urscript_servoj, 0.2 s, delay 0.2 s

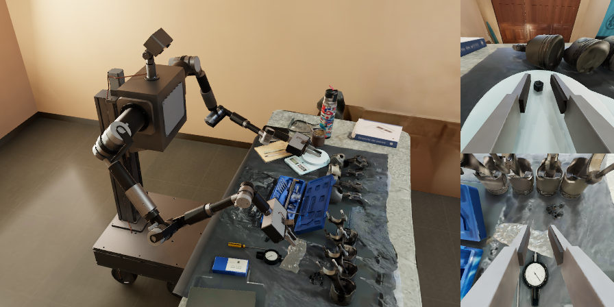R joints 140 -71 -99 -78 23 86 0, 783 -387 130, 63 6 -78, 8 -100 0, 22. L joints -100 -71 121 -85 43 19 -67, 809 358 45, 96 -17 -24, -18 -98 0, 25. Torso joints 465. Base. Head 0 43. Camera 862 -1538 1304, -23 79 -56, 96 28 0
servoj([2.4412, -1.2446, -1.7193, -1.3553, 0.4021, 1.5068, 0.0020]) # right
rq_move(186) # right
servoj([-1.7448, -1.2411, 2.1190, -1.4787, 0.7450, 0.3288, -1.1734]) # left
rq_move(178) # left
set_torso([0.465])
set_base([0.000, 0.000, 0.0000])
set_head([-0.0001, 0.7504])

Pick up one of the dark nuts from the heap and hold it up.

servoj([-1.7434, -1.1977, 2.1509, -1.5393, 0.6988, 0.3805, -1.1730]) # left
set_base([0.000, 0.000, -0.0005])
set_head([0.0000, 0.7481])
